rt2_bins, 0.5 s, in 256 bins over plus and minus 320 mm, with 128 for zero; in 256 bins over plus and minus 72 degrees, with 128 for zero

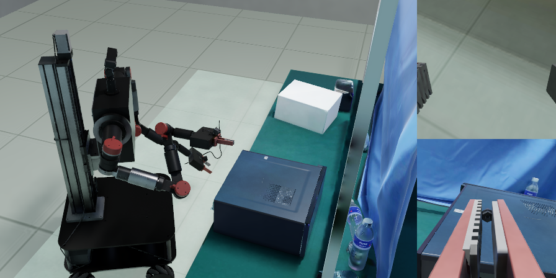R 548 -324 230, 88 -48 5, -48 -85 21, 6. L 542 382 -455, 72 -2 -69, -1 -100 1, 70. Base. Camera 263 -1901 1342, 10 82 -56, 99 -12 0

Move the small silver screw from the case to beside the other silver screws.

0 147 106 129 122 140 121 249 128 128 128 128 128 128 0 128 128 128
